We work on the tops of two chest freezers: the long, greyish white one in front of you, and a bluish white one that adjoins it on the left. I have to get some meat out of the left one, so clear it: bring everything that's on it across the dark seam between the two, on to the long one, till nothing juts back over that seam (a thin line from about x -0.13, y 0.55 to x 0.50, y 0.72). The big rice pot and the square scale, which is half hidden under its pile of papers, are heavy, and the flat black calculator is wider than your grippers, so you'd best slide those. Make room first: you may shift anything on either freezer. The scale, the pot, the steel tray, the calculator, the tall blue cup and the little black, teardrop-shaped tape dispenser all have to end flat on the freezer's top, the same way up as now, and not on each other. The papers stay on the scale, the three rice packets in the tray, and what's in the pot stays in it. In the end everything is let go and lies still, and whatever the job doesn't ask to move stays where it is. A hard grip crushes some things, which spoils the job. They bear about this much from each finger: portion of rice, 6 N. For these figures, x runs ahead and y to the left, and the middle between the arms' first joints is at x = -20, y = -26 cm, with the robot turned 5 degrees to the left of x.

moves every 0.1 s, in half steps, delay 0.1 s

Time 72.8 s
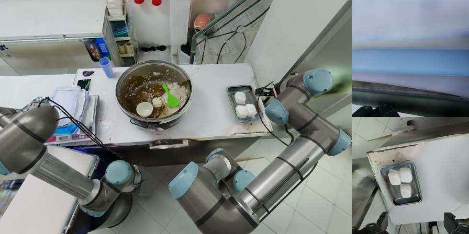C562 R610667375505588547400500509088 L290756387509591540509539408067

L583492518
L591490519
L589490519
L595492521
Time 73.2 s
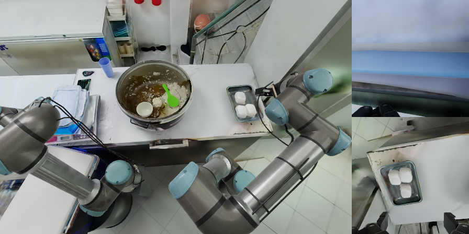C562 R610667375505588547400500509088 L294755387509591540508539408067

L585492518
L591492519
L585492518
L593492519
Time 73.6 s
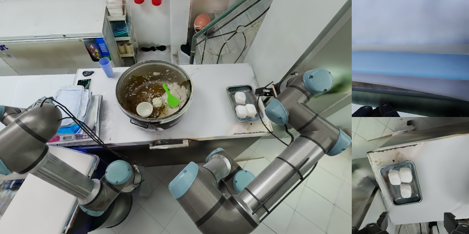C562 R610667375505588547400500509088 L297755388509591540508539408067

L591492519500506496500
L599492519500506496500
L587494518500506496500
L593492519500506496500
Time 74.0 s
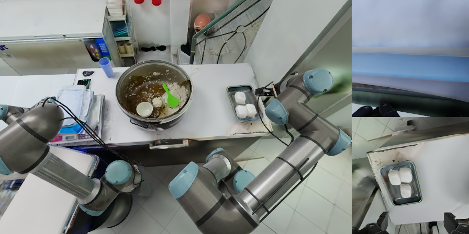C562 R610667375505588547400500509088 L302755388509591540508539408067

L583492518
L585492516
L577494516
L575494514
